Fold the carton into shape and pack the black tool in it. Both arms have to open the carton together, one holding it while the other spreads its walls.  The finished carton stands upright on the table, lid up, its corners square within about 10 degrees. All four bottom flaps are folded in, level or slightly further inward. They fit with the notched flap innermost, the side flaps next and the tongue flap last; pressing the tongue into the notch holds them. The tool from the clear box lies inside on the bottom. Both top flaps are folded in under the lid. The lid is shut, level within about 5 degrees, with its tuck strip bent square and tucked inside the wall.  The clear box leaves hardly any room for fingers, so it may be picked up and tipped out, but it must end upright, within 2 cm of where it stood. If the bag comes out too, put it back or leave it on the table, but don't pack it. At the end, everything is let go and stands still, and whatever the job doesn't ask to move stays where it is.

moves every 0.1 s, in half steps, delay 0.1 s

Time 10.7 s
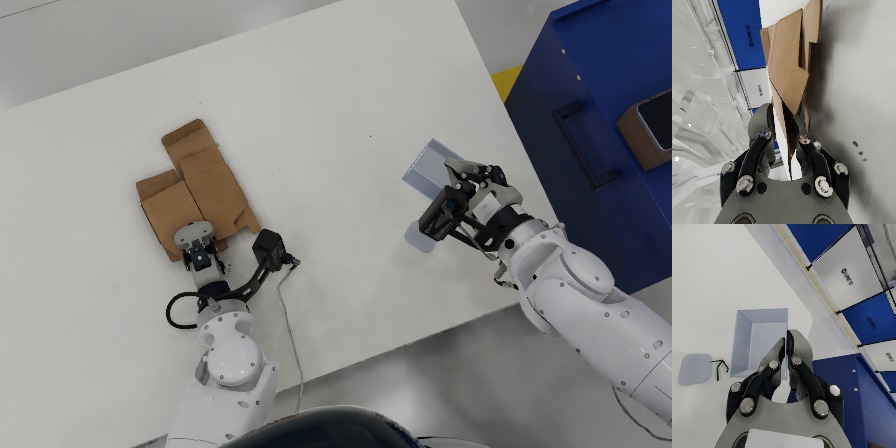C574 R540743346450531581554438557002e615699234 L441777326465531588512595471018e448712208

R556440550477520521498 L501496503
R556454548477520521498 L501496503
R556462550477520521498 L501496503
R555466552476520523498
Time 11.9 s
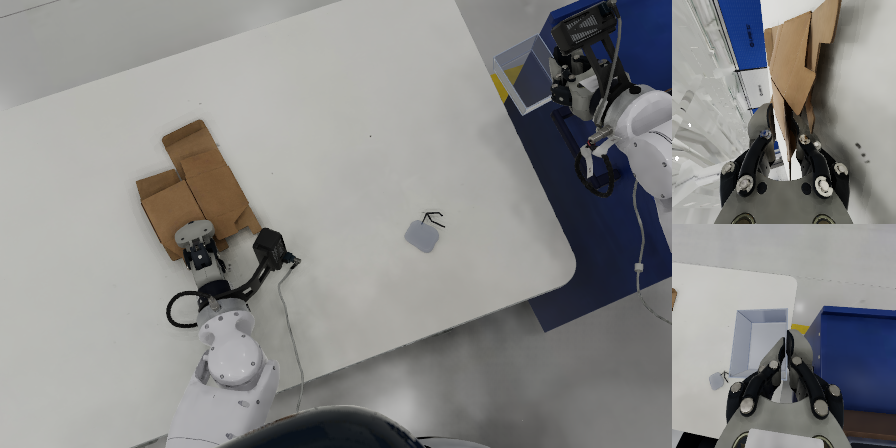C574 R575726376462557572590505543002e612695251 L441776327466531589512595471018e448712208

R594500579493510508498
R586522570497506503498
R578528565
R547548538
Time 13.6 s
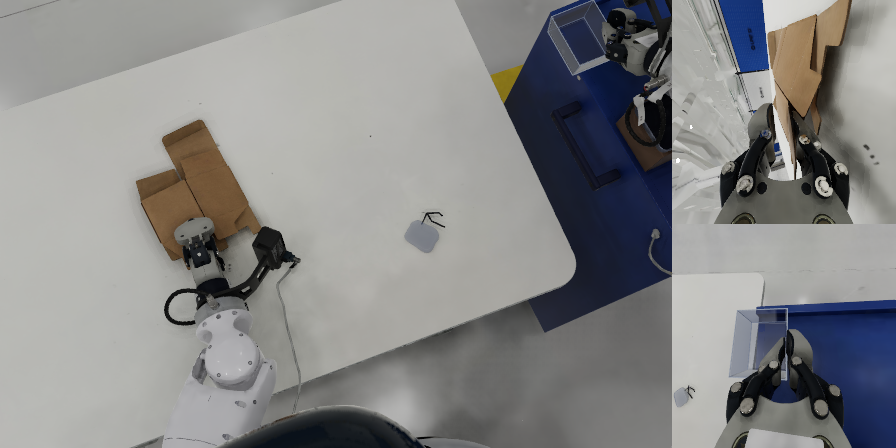C574 R595738392463558573592509539002e604690268 L441775328468530590510595472018e446712207

L496502499
hold
hold
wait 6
R501500498500500500519 L497480501516500504483
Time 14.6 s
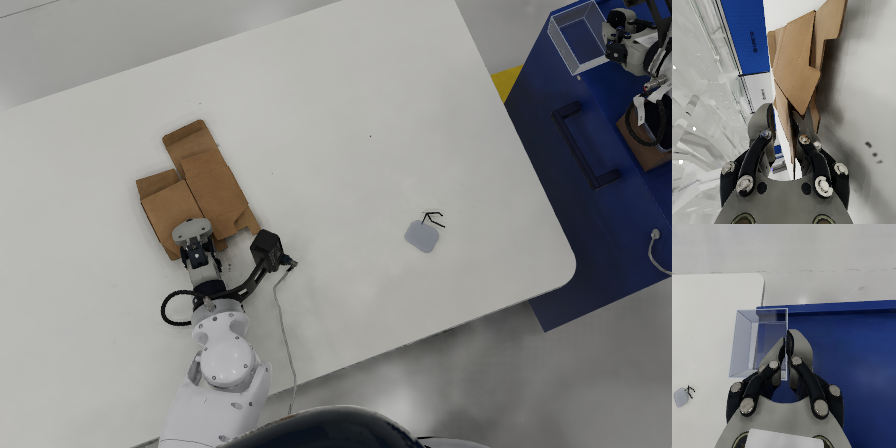C574 R595738392463558573592509539002e604690268 L441775327469530590509596472018e446712207

R501500498500500500519 L499460502531500510483
R500474496500500500514 L505456493522500509492
R501444492 L508454490515500506500
R483432476 L508440486514500503500
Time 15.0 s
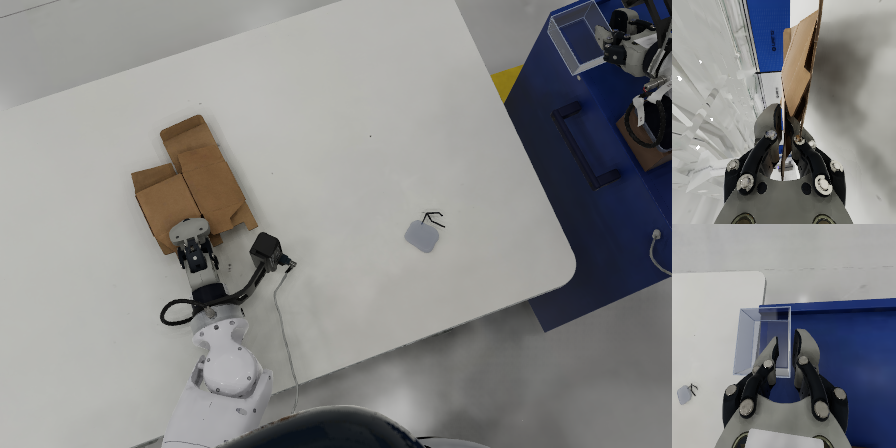C574 R594734391463559572591510539019e606691265 L440766327467512594503599489002e444713205

R464438460 L509434482514500503500
R441456443498496499500 L519438473508516501500
R435462436496496500500 L525452465503532499500
R431470428489492502500 L519456458501538498500
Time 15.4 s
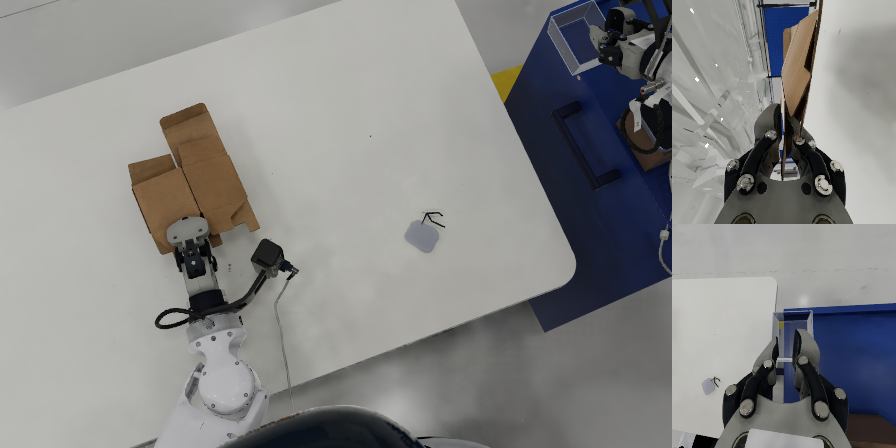C574 R585725381463560571591511539019e611692257 L443754322478506597500600494002e435714196

R431474424484490502500 L522454459501540498500
R434478423480490501500 L524452460503538499500
R434482421477488499500 L522456459503538499500
R436484421474488501500 L522460459501538498500
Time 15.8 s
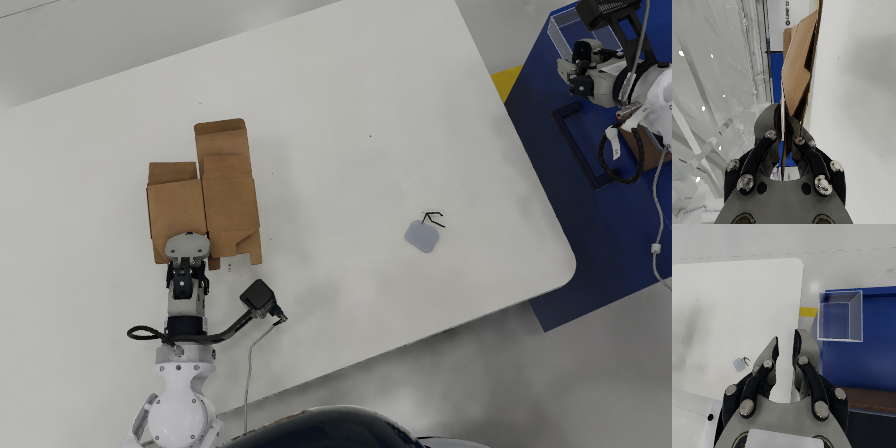C574 R570722365457570557588518543019e614693252 L448745315507505600500600495002e419711184

R438482422473488502500 L518462460501538498500
R436482421475486503500 L520464460501538498500
R436484421476486501500e523466507 L517466462503538499500
R434486421474486501500e528454511 L518468464503538499500
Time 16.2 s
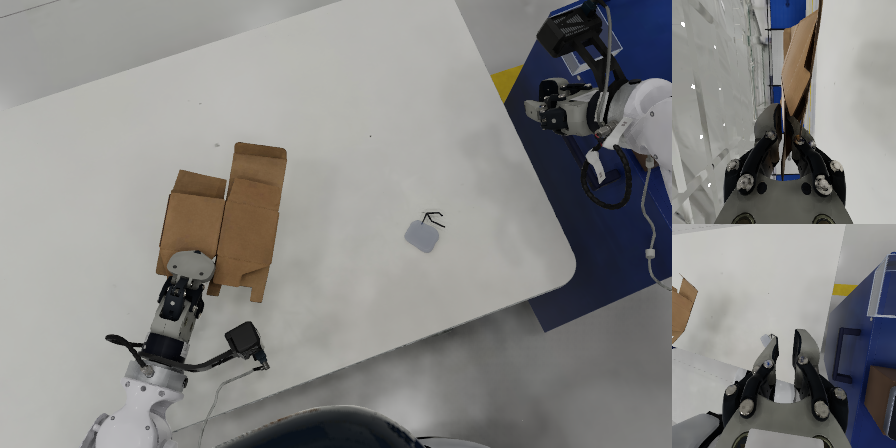C574 R557719348451578539584530546019e615691253 L452739306534504594499600496002e409705178

R439490418473486498500 L518472464502536501500
R438488418472486500500 L518474464502536501500
R435484419473486502500e511464521 L518476464501538498500
R434484421473488502500e512456524 L514478465503538499500
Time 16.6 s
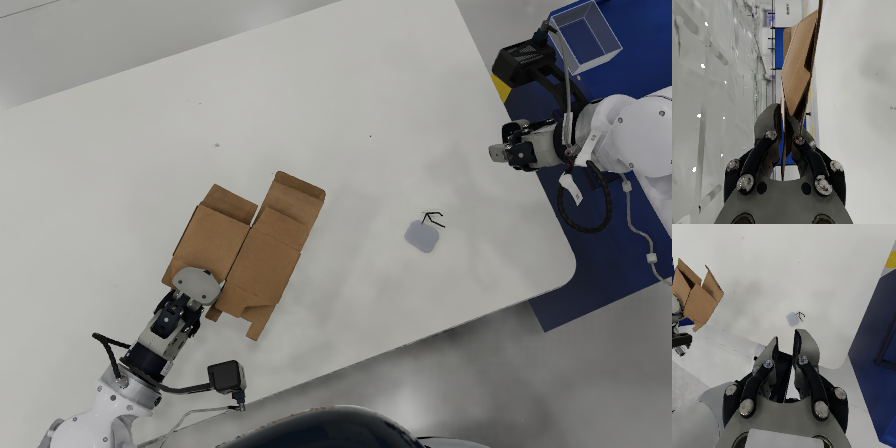C574 R544718331447583517579541546019e618685256 L457734298559503580499600497002e402699178

R441488421475488499500 L511480466502536501500
R438488418474486501500 L514484465500536500500
R435486419473486502500e488486530 L516482465500536500500
R433486418473486502500e488484532 L516482465502536501500
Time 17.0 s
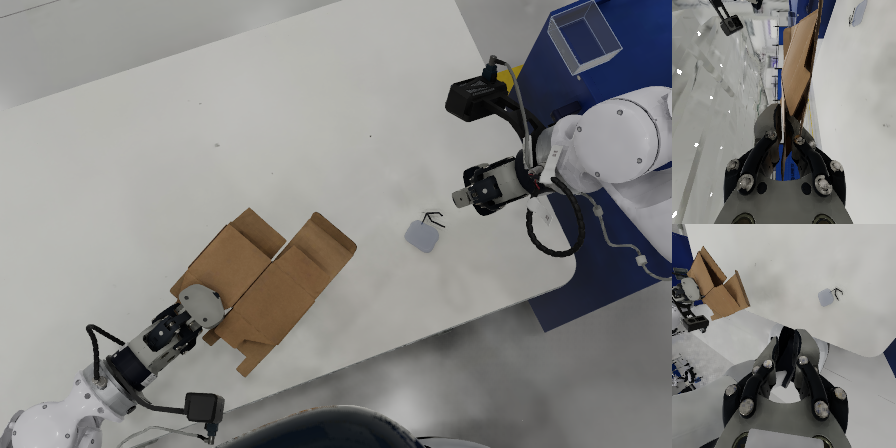C574 R533716316446584498576549543019e617681260 L460730291577502563499600498002e399696180

R439488420474486501500 L515482467503536499500
R436494421474486501500 L513484473501532498500
R434500423475488503500 L513484477501528498500
R441520443486492503500e482504519 L510488485500520500500
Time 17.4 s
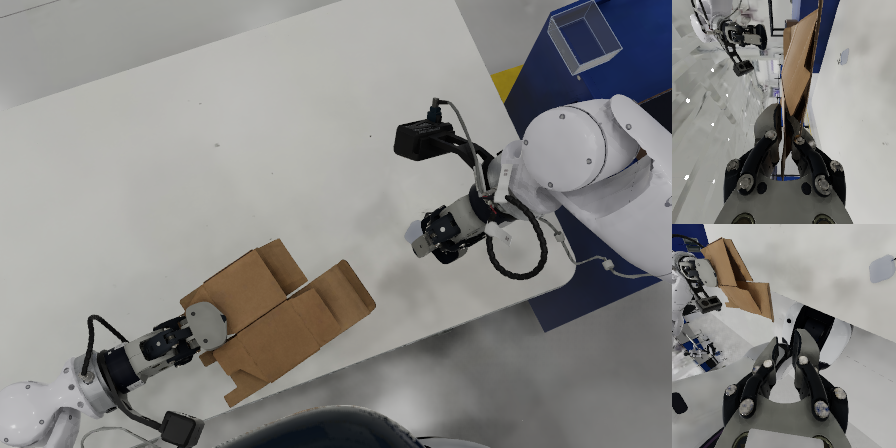C574 R519715298447581475571559538019e612682266 L464727282592502540498600499002e398694185

R451540460493496502500e490496513 L508492490500512500500
R473538475 L506494496501506498500
R479524481 L504496501
R488510491 L503496503
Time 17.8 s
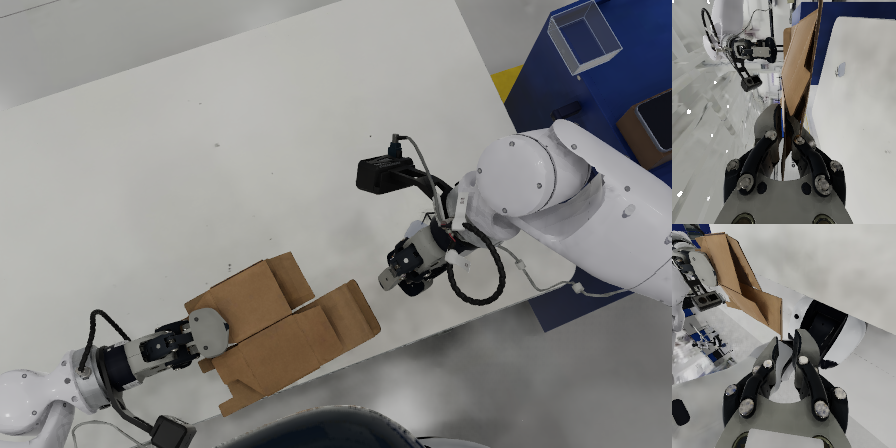C574 R511722292447580472570560538019e610683268 L464727281594502535498600499002e399694187

R496504494e502488505 L504496501
Re504486506 L504498501
L504498501
hold
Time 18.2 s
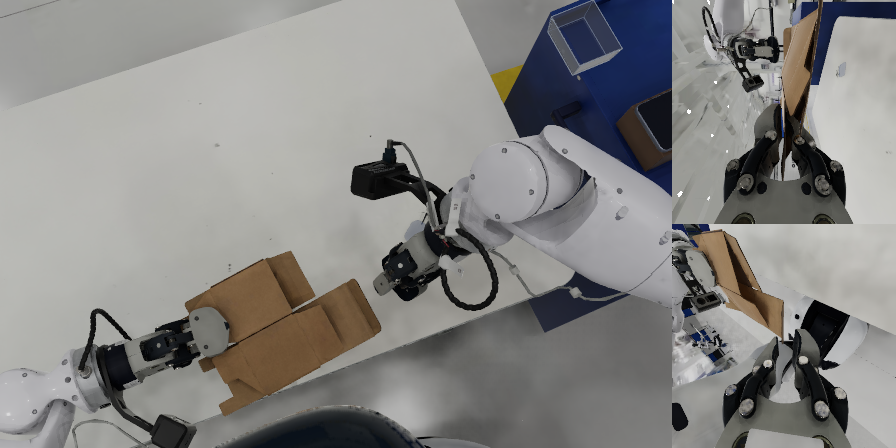C574 R511723292447580471570560538019e609683268 L465726281594502535498600500002e399694187

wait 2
R491506490504500489500
R482516476511502477500
R476520469509500482500
R477520476504498491500e487486523
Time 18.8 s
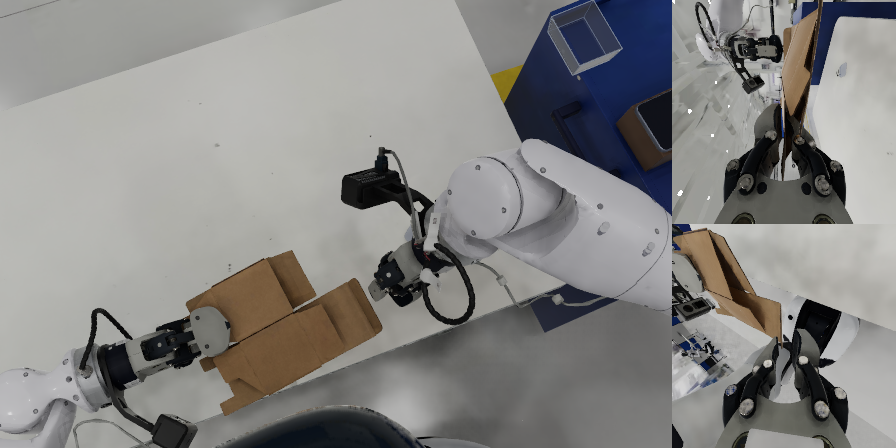C574 R508725289456586476577550540019e607683271 L465726281594501535499600500002e399694187

R484526487e493482517
R488528491
R495518496
R498506499
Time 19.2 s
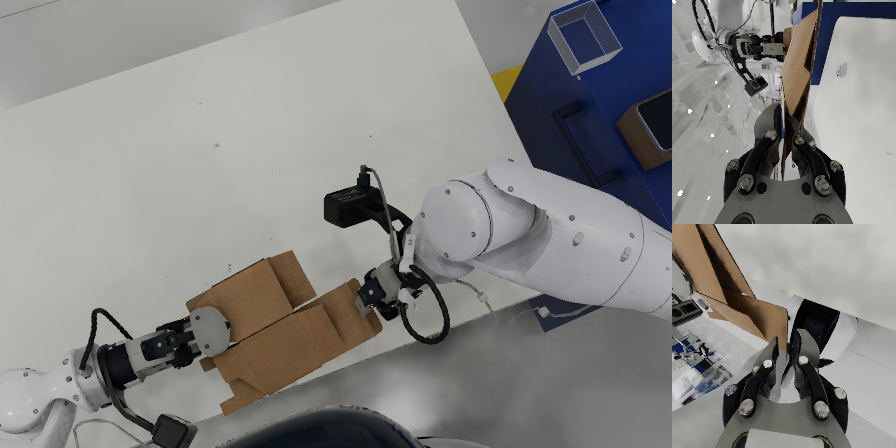C574 R506729287457587477578549540019e606682273 L465726281594501535499600500002e399694187

R500504500
hold
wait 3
R500500500500500500480
R500500500500500500480
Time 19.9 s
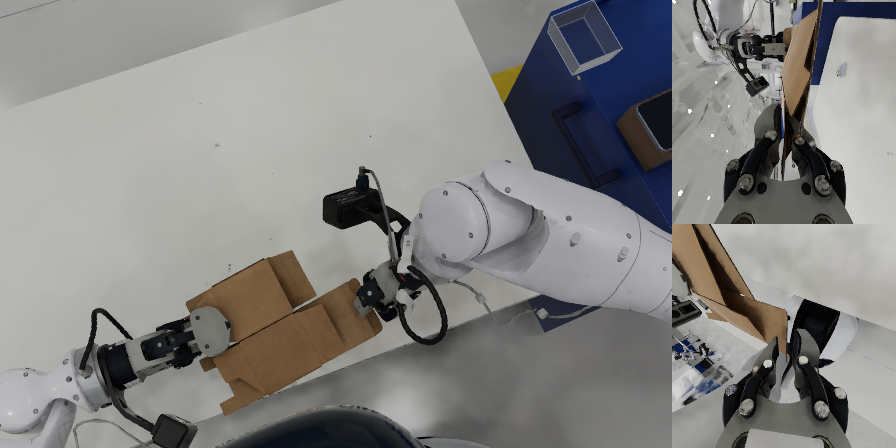C574 R506730287457587477578549540009e605682273 L465726281594501535499600500002e399694187

R500500500500500500491
hold
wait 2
R500518500501500498499
R499536497502500494499
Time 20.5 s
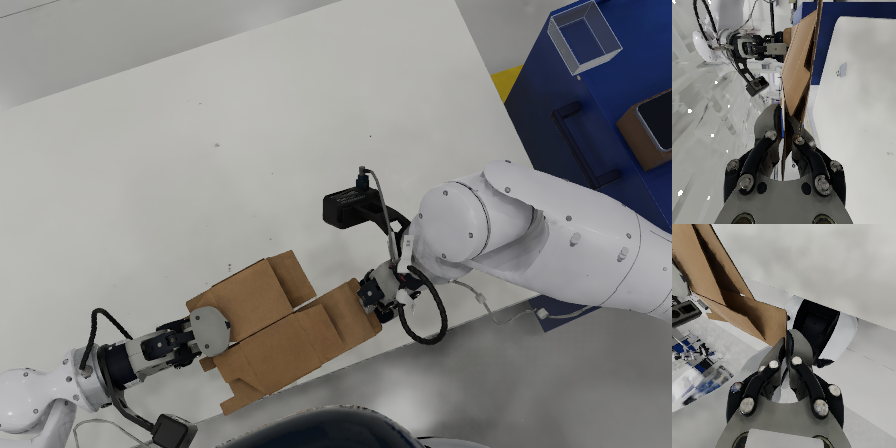C574 R506731287458588477578548540002e605682273 L465726281594501535499600500002e399694187

R495544496503500493499
R492542493503500493499
R487540490503500493499e486504509
R483540489503500493499e480504512
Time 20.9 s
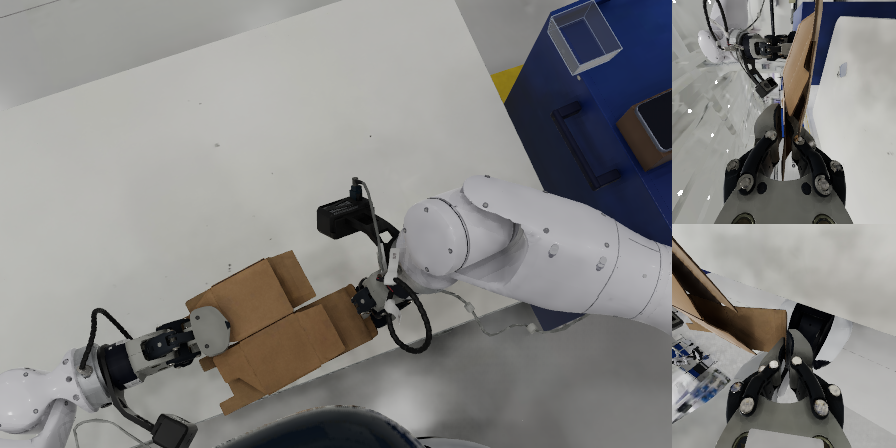C574 R504740286462590480581543541002e602684274 L465726281594501535499600500002e399694187

R490522492
R497506497
hold
hold
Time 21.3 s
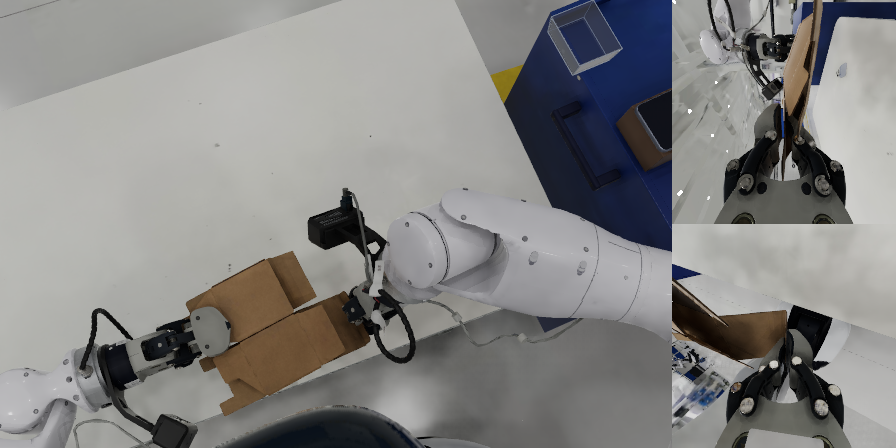C574 R503743285464591480581541541002e601685275 L465726281594501534499600500002e399694187

R500498500500500500519
R500498500500500500519
R500498500500500500514
hold
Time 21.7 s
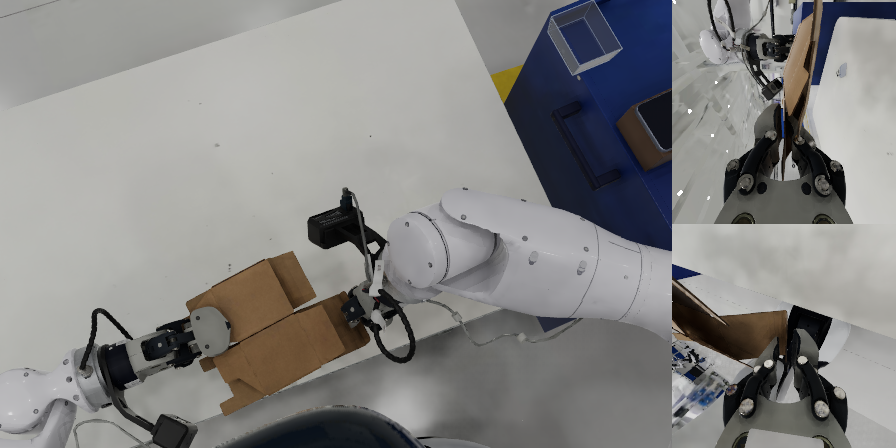C574 R503743285464591480581541541019e601685275 L465726281594501534499600500002e399694187

hold
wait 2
R507472503498502506500
R517446507496504511500
R506442500496512520500
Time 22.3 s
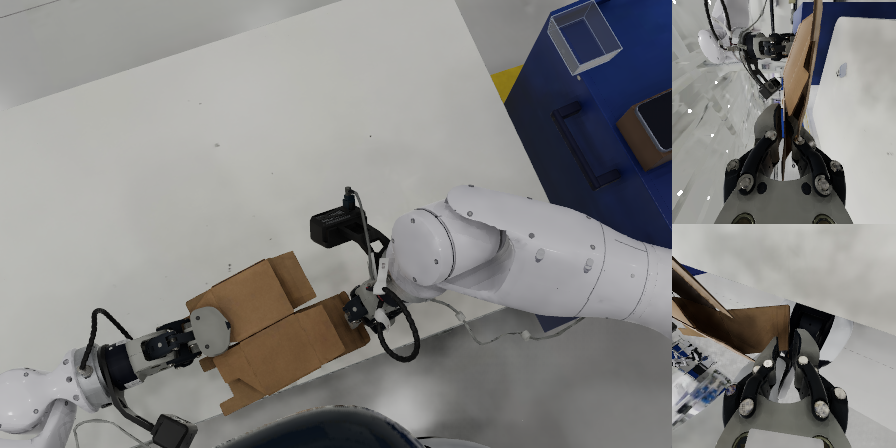C574 R504737285460589479580545540019e604684273 L465726281594501535499600500002e399694187

R494452483494520528500
R488460470490520531500
R490462470491520529500
R486464471489520528500
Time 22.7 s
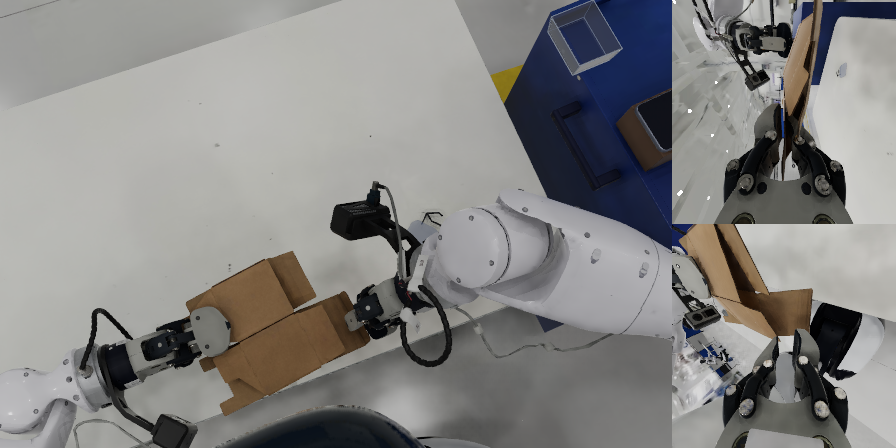C574 R501727281440578481573563525019e612683265 L465726281594501535499600500002e399694187

R483464467488520530500
R456480459493516523500
R431496452494512515500e471552487
R408506445496504511500e438572506
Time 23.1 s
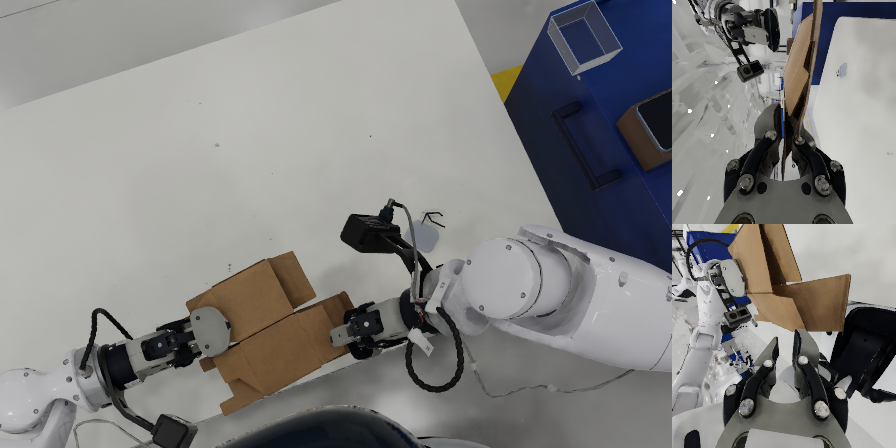C574 R495723275427567485565575514019e615686259 L465726281594501535499600500002e399694187

R403516447
R433532469498504506500
R467548491499508508500
R489560511498520512500
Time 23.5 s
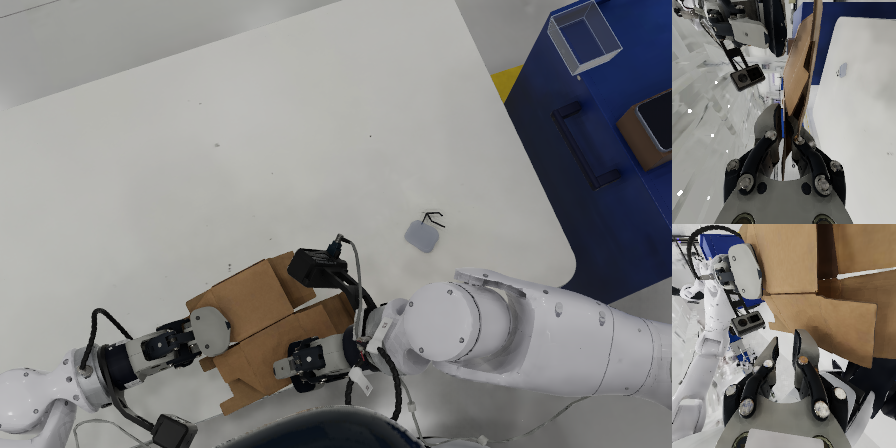C574 R479728268422562488561579511019e604699257 L465726281594501535499600500002e399694187

R492558516496526516500
R492552525496528516500
R490544532498526516500
R490532531499520513500
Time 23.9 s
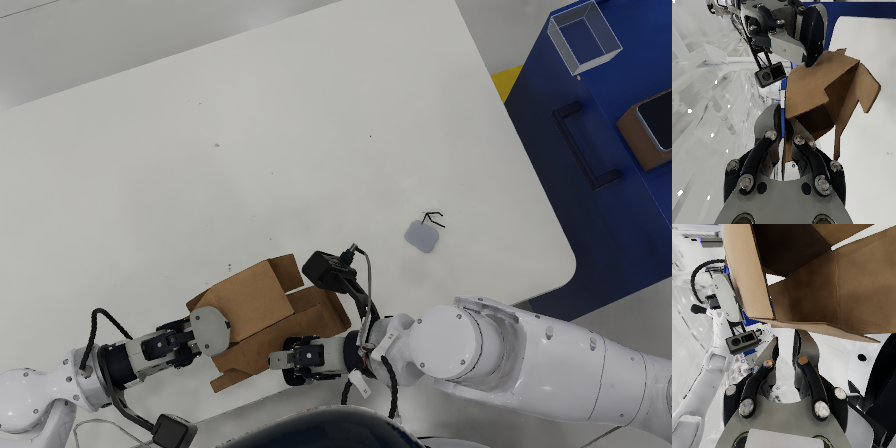C574 R476737272414551501551586500019e606703248 L465726281594501535499600500002e399694187

R492524525499516508500
R495512519500512506500
R497510514501508503500
R498506510
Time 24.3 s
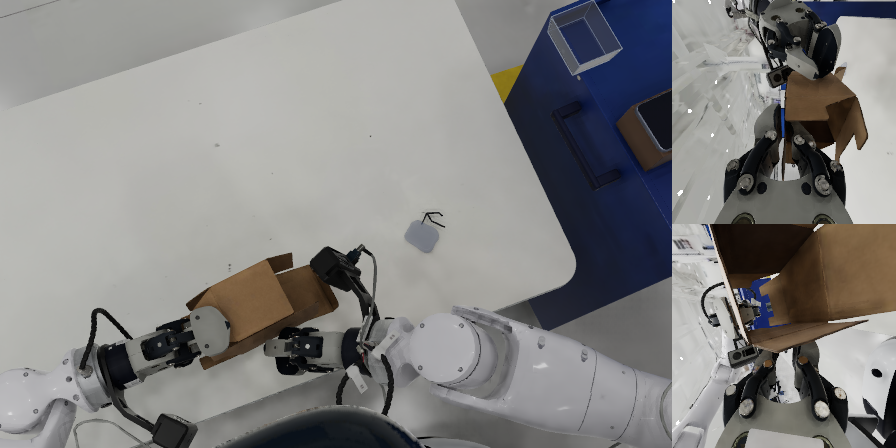C574 R474740276412547508547588496019e605705245 L465726281594501535499600500002e399694187

R500502506
R500502504
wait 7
R533492502499492513500
R568486503498482527500
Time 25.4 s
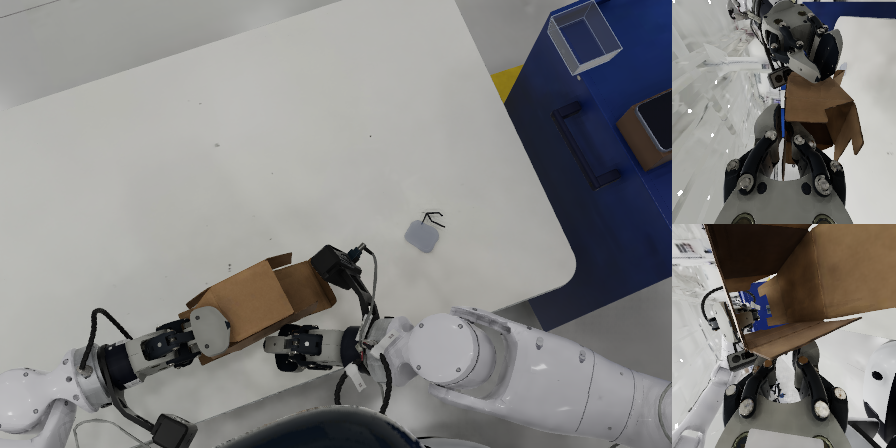C574 R475738276409541507541591498019e607703244 L465726281594501535499600500002e399694187

R588496511497480525500
R586498512498480523500
R567488526499478523500
R553484540498476521500
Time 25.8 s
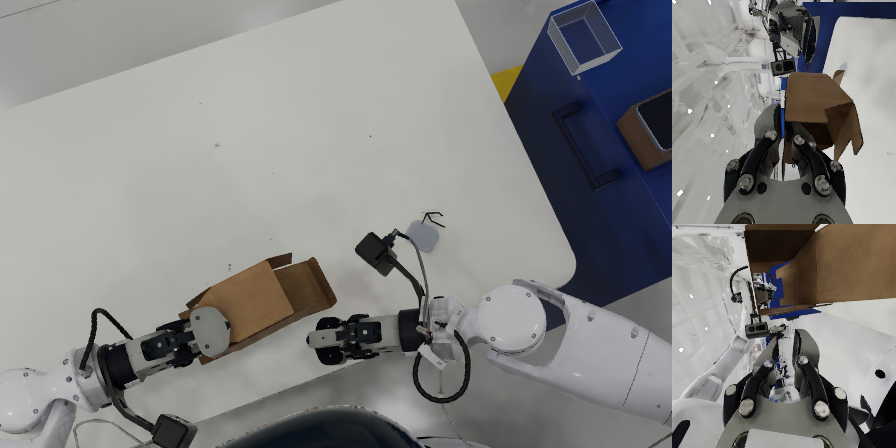C574 R491735278403522490522597501019e615695246 L465726281594501535499600500002e399694187

R532476555500476522500
R523474563500474522500
R501478563498474521500
R486482563496474520500
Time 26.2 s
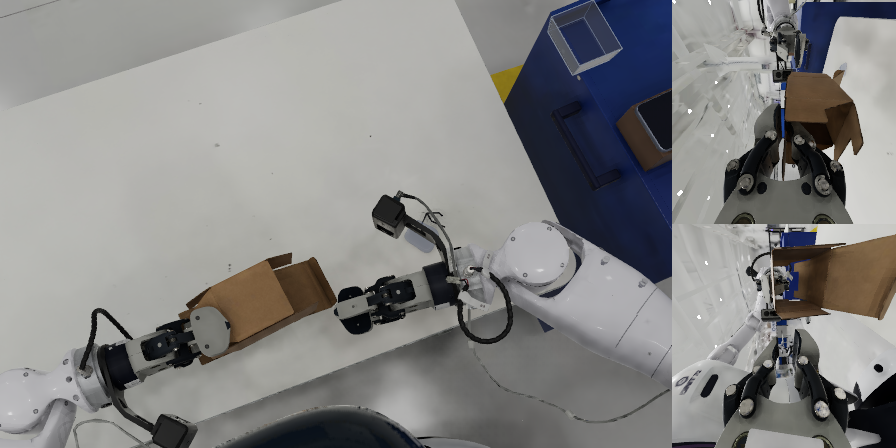C574 R496731288405507471507600503019e607698253 L465726281594501535499600500002e399694187

R473486554493474517500
R470490550492478514500
R475492535496484511500
R482494525498490506500
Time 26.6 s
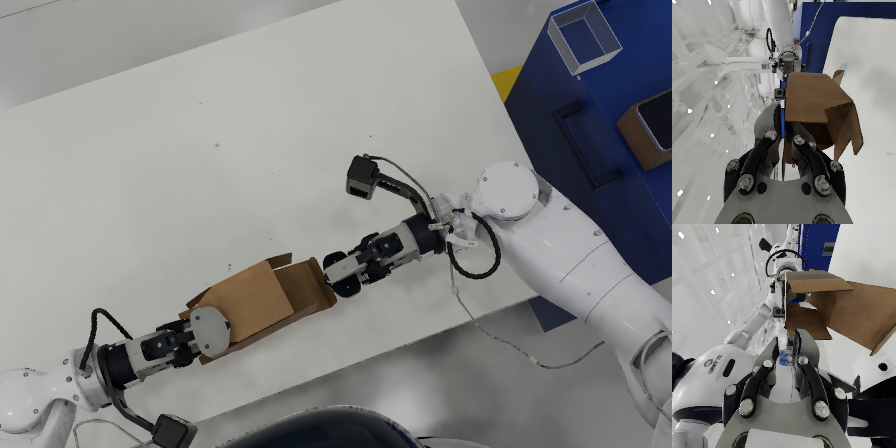C574 R491728297410496456496600499019e592703262 L465726281594501535499600500002e399694187

R491496512
R497498503e497492514
Re503492508
hold
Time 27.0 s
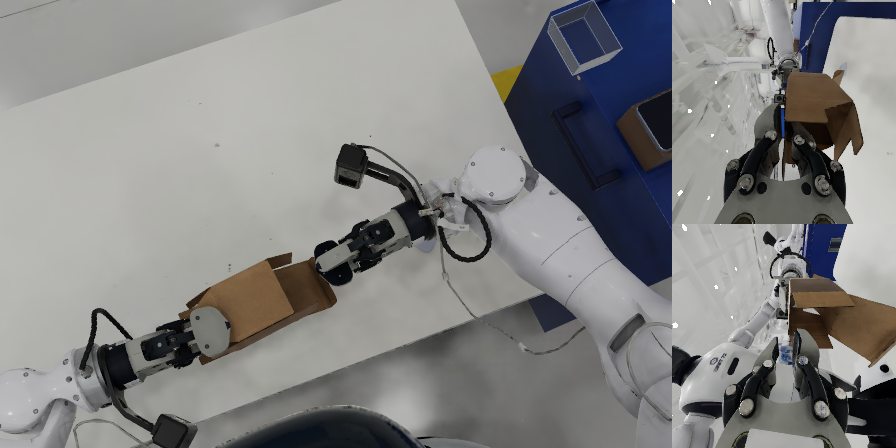C574 R490728298411495454495600498019e588703266 L465726281594501535499600500002e399694187

hold
hold
R479502488498498499500
R457502477
R442498467
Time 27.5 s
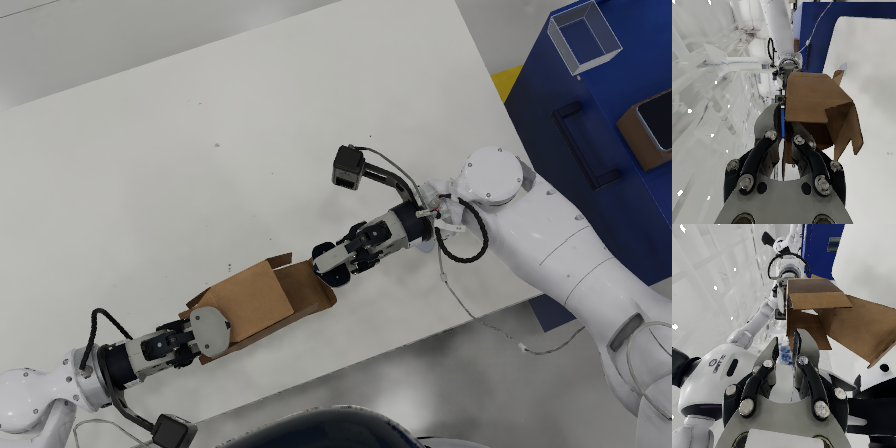C574 R486729297411495454496600497019e587703266 L465726281594501535499600500002e399694187

R441496464
R445496466e484500507
R448498467e484500509
R461498474
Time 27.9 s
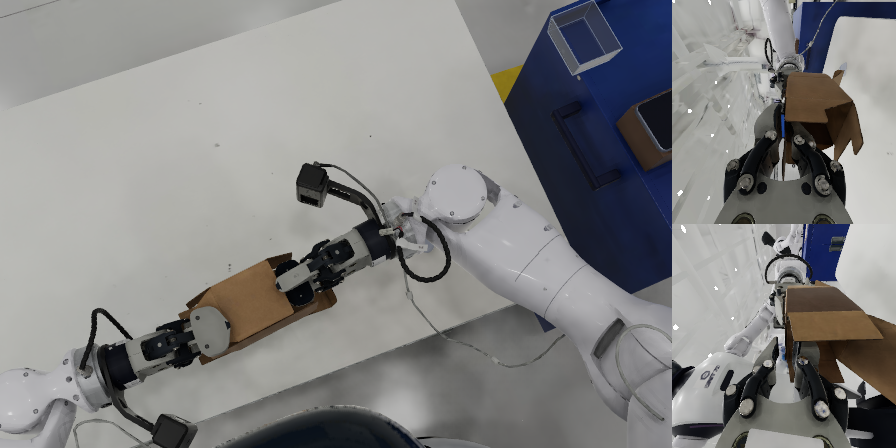C574 R475728291411495454496600497019e584705266 L465726281594501535499600500002e399694187

R469496479
R483496489
R494498493
hold
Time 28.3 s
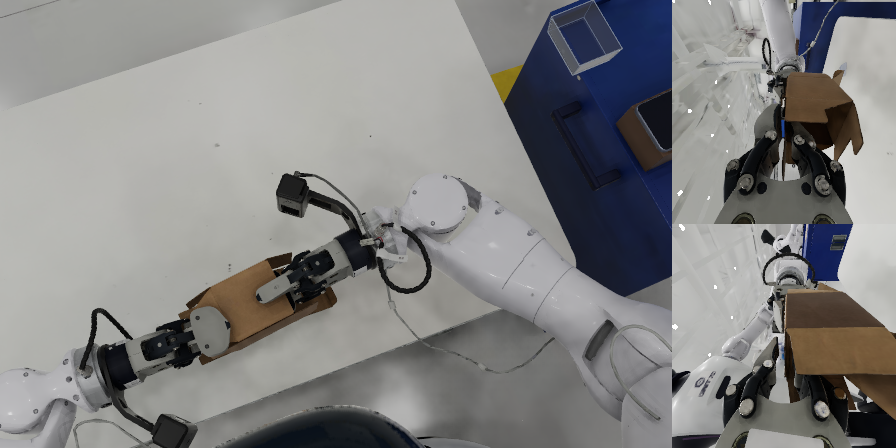C574 R471728288411495454495600497019e582705266 L465726281594501535499600500002e399694187

hold
R499500497498498499481
R498500499498498499481
R500500500500498500491
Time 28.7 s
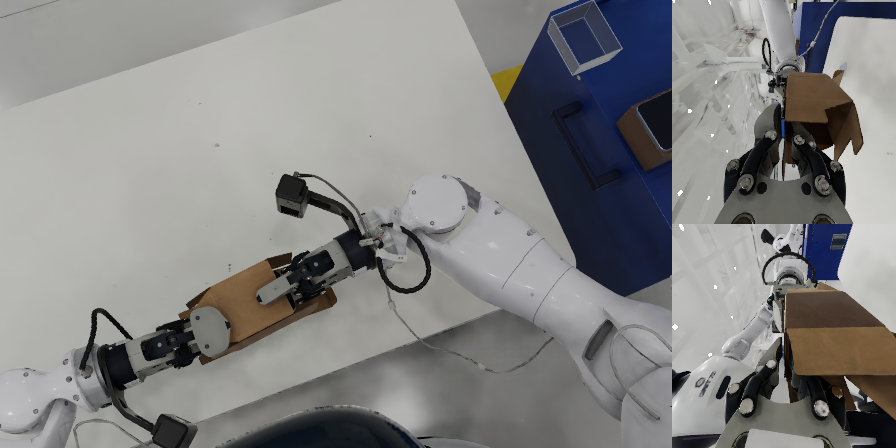C574 R471728288412494453496600496002e582705266 L465726281594501535499600500002e399694187

hold
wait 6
L496498499500500500524
L495498496500500500524
L481500488495486507518
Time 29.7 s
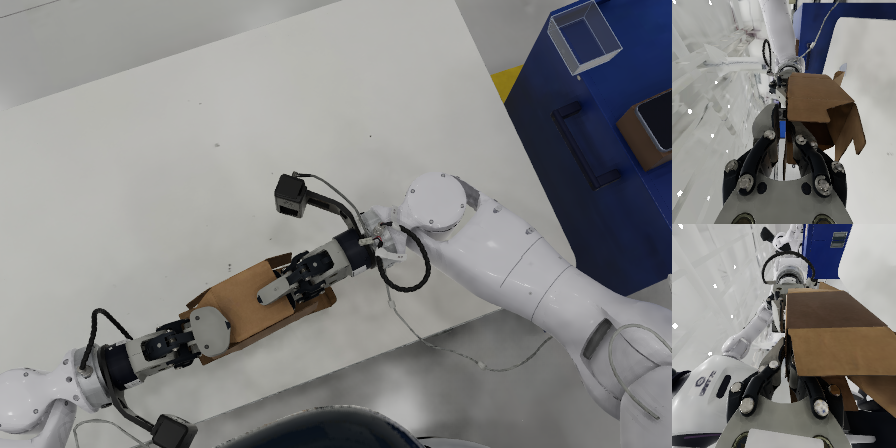C574 R471728288412495453496600497002e582705266 L465726281594501534499600500021e398693185

L469504479493470512500
L487504456495480509500
L512502442
L493502502
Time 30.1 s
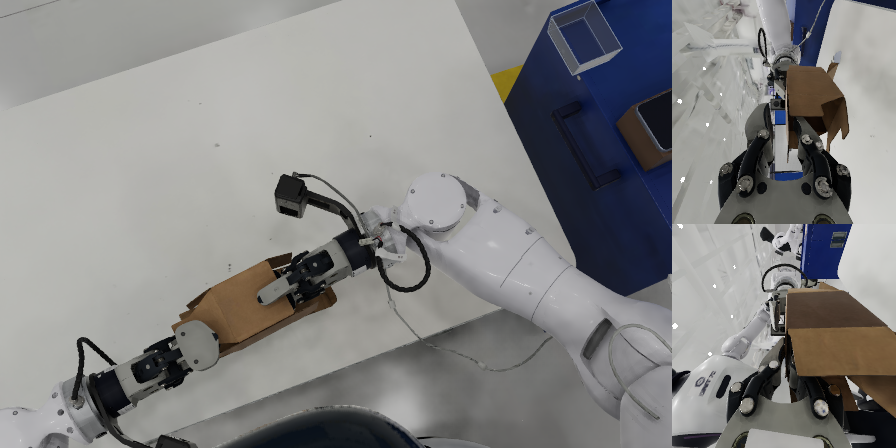C574 R471728288412495453496600497002e582705266 L462726276588507546494600496024e394690177

L464504559
L448500594
L445500597
L463496561
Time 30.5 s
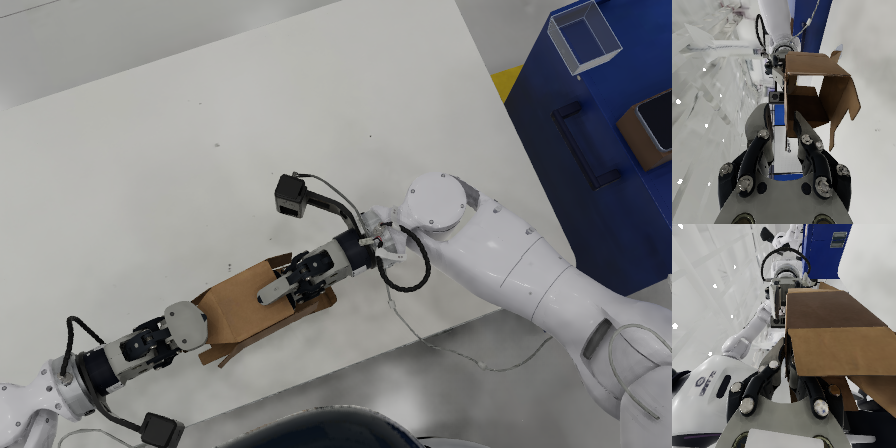C574 R471728288412495453496600497002e582705266 L455727287589507545494600496024e396691183

L480490529
L503480471
L515470433
L487464428
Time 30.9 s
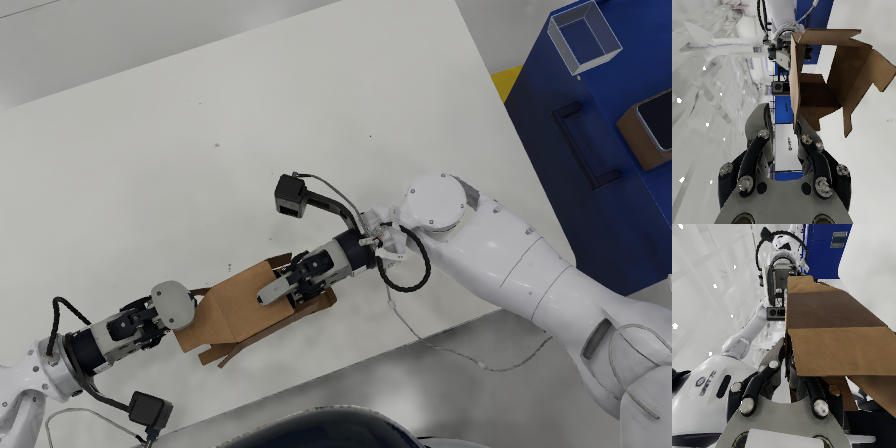C574 R471728287413495452496600497002e582705266 L454722285588507547494600496024e395689183

R499500504 L459460441
L437504465
L441554470
L463594484
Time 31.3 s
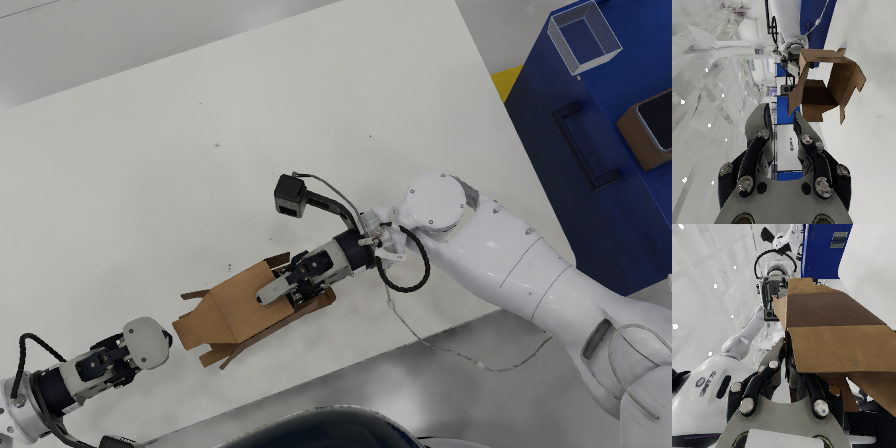C574 R471728288412495453496600497002e582705266 L445722275589507545494600497024e392687176

L486604499
L499610502
L497610501
L503582503
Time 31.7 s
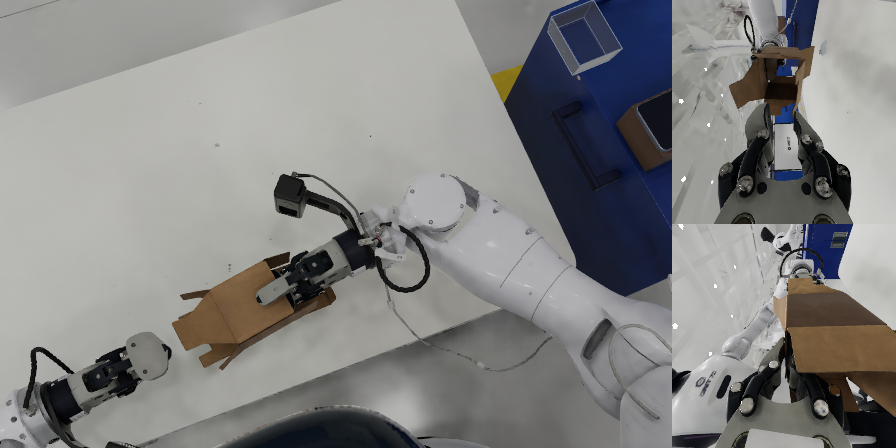C574 R471728288412495453496600497002e582705266 L444742275589506545494600497024e397694181

L508554507
L508528507
L505520504
L501510503
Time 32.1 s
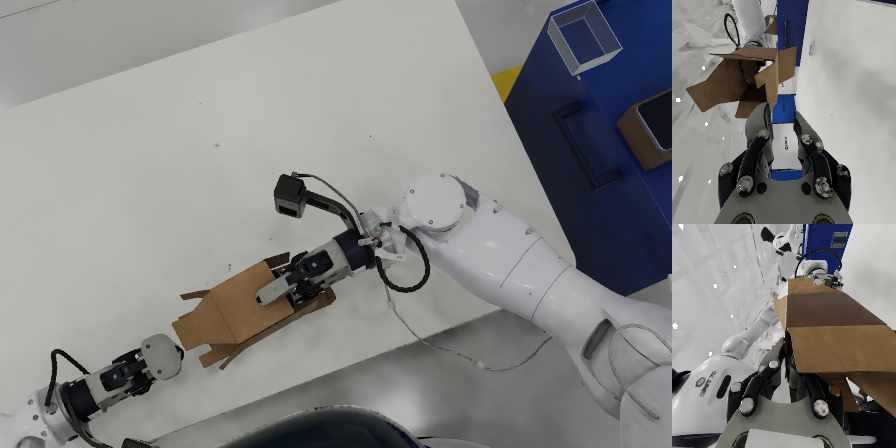C574 R471728288412495453496600497002e582705266 L445749276589507546495600496024e402698185

L499506502
hold
hold
L523506511501498503476
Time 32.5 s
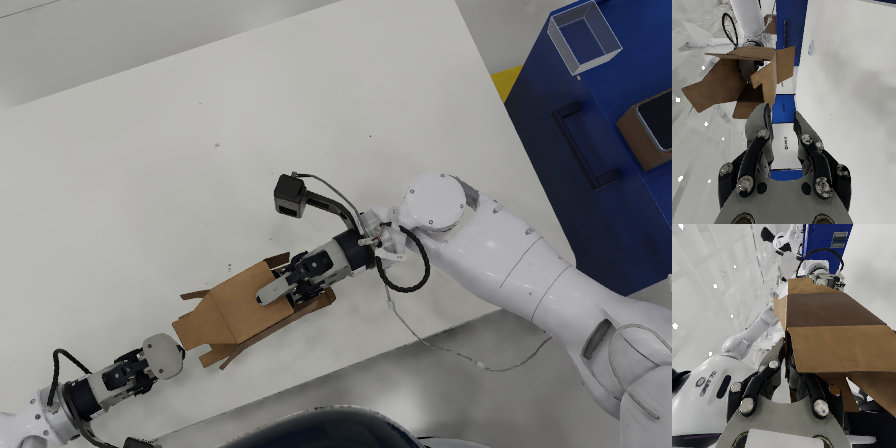C574 R471728288412495453496600497002e582705266 L446750276589507546495600496024e402698186

L550510521500496504476
L561490524500498500487
L557476520
L546466520
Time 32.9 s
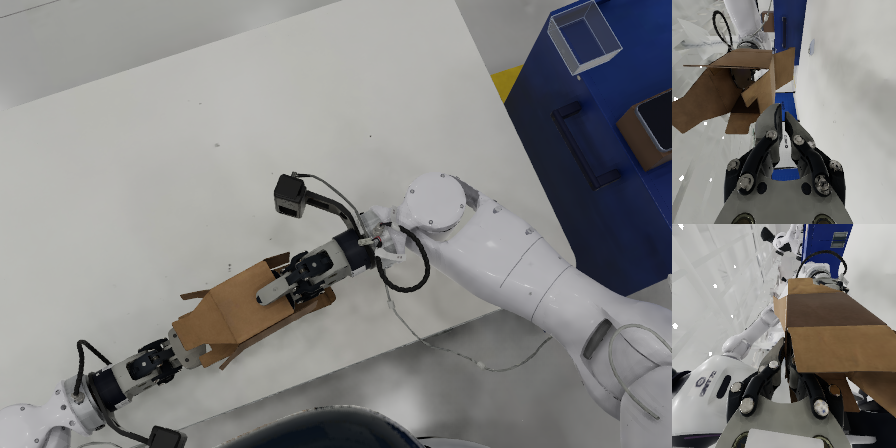C574 R471728288412495453496600497002e582705266 L455748281587508548493600496000e403699186

L540464518
L531462519
L529464518
L517476511
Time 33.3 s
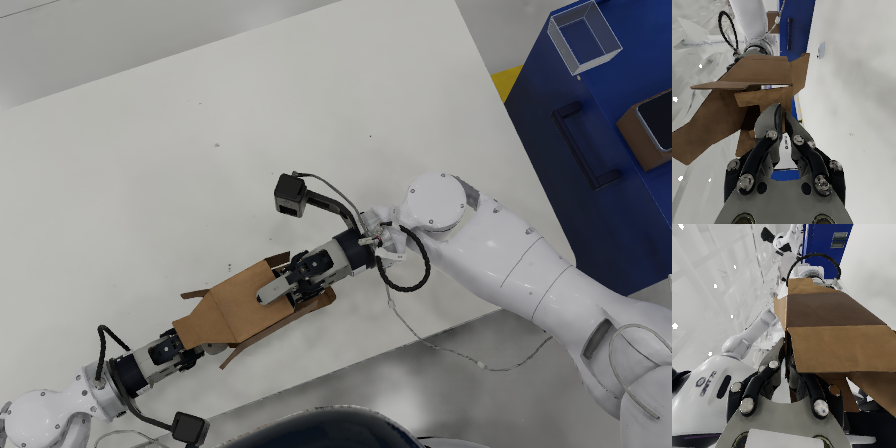C574 R471727288412495453496600497002e582705266 L463742285587508548493600495000e402698186

L507488503
L503492503
R500504500 L503492503
L462482481
